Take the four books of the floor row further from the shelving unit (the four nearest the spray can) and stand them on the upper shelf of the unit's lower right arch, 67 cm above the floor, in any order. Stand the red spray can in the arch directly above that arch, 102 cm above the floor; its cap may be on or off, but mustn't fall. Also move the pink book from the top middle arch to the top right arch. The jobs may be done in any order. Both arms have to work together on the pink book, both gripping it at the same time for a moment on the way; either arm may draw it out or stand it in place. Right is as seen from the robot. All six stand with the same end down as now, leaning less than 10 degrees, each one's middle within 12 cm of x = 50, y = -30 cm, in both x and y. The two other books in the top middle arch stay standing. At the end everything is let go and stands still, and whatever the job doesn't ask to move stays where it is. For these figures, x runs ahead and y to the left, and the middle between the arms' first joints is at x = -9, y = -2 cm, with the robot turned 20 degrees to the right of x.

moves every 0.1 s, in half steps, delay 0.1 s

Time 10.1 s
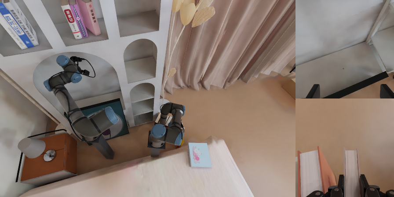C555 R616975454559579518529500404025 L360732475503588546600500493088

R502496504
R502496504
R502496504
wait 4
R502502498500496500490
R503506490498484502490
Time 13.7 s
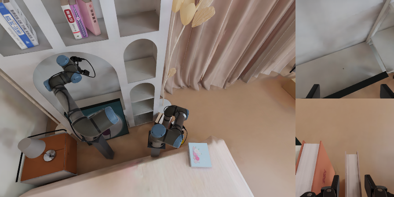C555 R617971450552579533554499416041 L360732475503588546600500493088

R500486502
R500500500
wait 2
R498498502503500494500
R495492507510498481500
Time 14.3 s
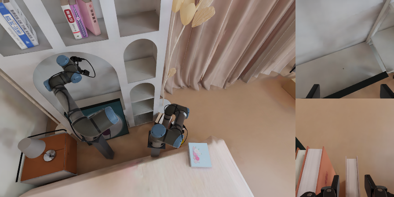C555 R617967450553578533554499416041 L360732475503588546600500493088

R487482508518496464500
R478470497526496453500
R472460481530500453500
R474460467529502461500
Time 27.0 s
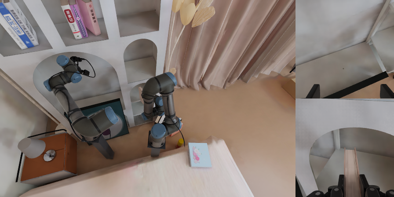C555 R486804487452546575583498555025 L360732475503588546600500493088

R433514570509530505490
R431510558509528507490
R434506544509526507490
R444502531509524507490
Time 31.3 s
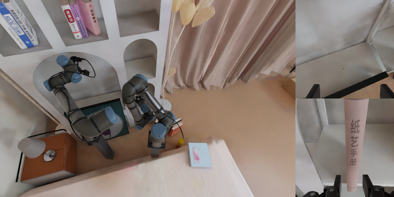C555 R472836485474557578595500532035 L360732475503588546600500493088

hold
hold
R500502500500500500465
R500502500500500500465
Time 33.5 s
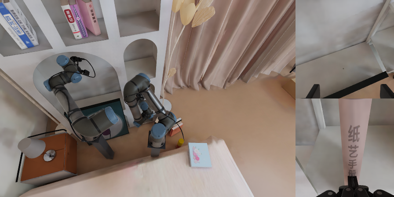C555 R470839493475557578595500531000 L360732475503588546600500493088

R490500529
R492500529
R490498529
R490498531
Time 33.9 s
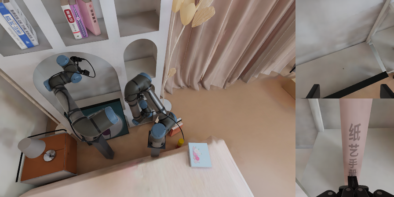C555 R468839498475557578595500530000 L360732475503588546600500493088

R492498529502502500500
R496498520
R496498518
R494502519
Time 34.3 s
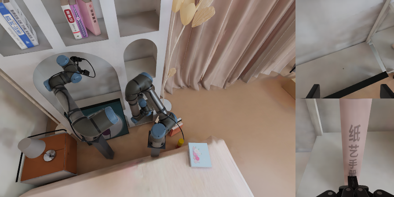C555 R467839503476556579596500529000 L360732475503588546600500493088

R494502519
R496500516
R496500514
R500492502
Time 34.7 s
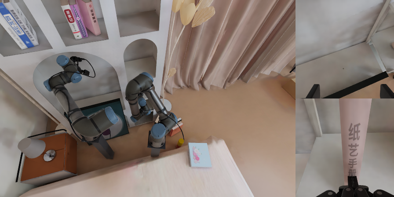C555 R466839506476556579596500529000 L360732475503588546600500493088

R503484490
R506476483
R502472486
R501470488
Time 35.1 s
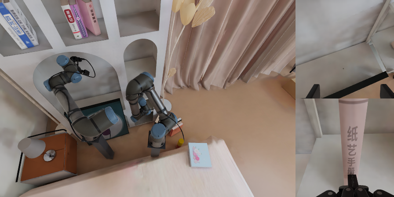C555 R467837504476556579596500529000 L360732475503588546600500493088

R501470488
R503482492
R500492496
hold
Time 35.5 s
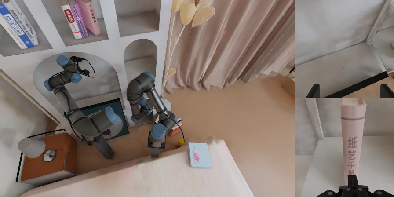C555 R467832503476556579596500529000 L360732475503588546600500493088

hold
R508512501498504500500
R532546498494514497500
R569596494491526493500
R607638485487538490500
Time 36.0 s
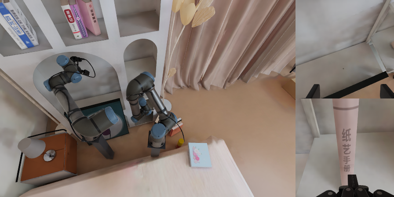C555 R471837502481558579597499524000 L360732475503588546600500493088

R639664470486546486500
R663670453486550484500
R679664437490552481500
R684644426494550481500
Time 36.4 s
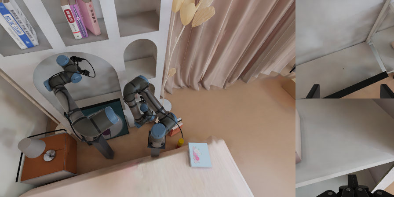C555 R496866496509565575600492496000 L360732475503588546600500493088

R675620418498546480500
R654590422500538482500
R621562434502528484500
R578534457501518490500
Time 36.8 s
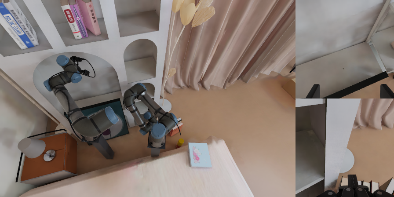C555 R527887482537563568593479469000 L360732475503588546600500493088

R535514480500508496500
R508504497
hold
hold
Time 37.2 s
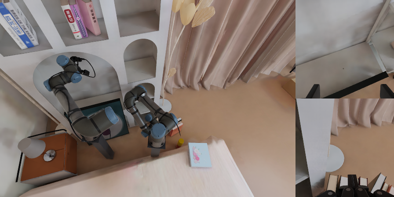C555 R534890478542562566590477464000 L360732475503588546600500493088

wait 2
R504508500
R517528506502506500500
R537556513506512503500
R558582517512520503500
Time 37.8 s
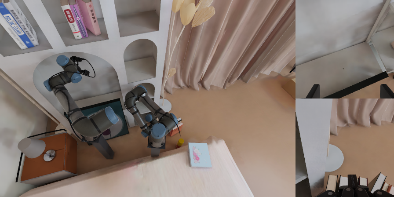C555 R535893479543562566590478462000 L360732475503588546600500493088

R578604518514524504500
R597622512516530502500
R617634502516534502500
R630640488518536502500
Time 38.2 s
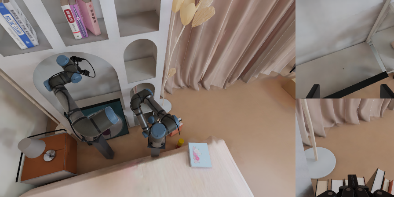C555 R550913482553557563583483446000 L360732475503588546600500493088

R638640472518536502500
R638636454518536500500
R634626440518536500500
R625612431516534498500
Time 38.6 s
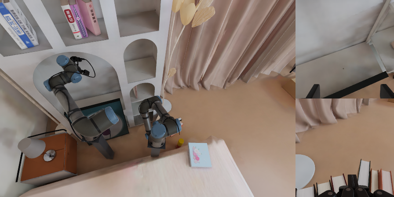C555 R575938476566550556568492427000 L360732475503588546600500493088

R612596427514530498500
R591576430512524497500
R567556442510518499500
R541534463506512499500
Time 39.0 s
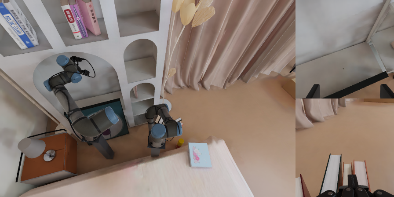C555 R594955464576545547554498416000 L360732475503588546600500493088

R518514484502506500500
R504504497
hold
hold
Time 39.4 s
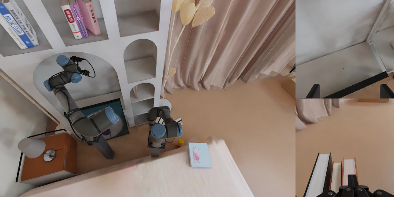C555 R598958461578544545550500414000 L360732475503588546600500493088

hold
R496510500500500500540
R492520497500500500540
R491528495500500498540
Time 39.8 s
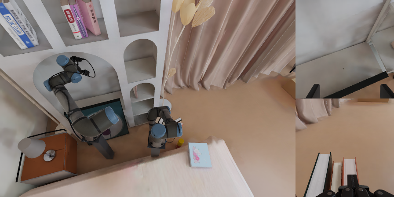C555 R597959461577544545550500414008 L360732475503588546600500493088

R493528493500500498537
R497518496500500500524
R498518498500500500510
R500518500
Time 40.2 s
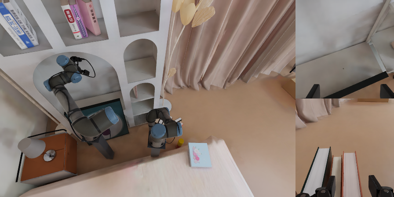C555 R596963460578544545550500414052 L360732475503588546600500493088

R502520500
R504516498
R506516501
R506516501
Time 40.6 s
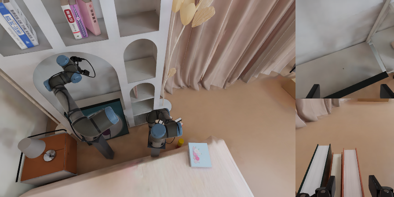C555 R597966460578543545550500414052 L360732475503588546600500493088

R504514500
R504514498
R504512500
R506512501
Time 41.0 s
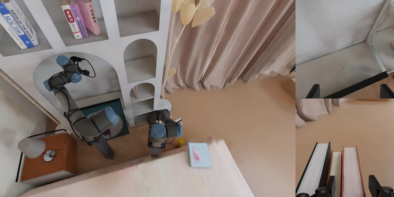C555 R597969461578543545550500414052 L360732475503588546600500493088

R504510500
R504508498
R502508498
R502506498
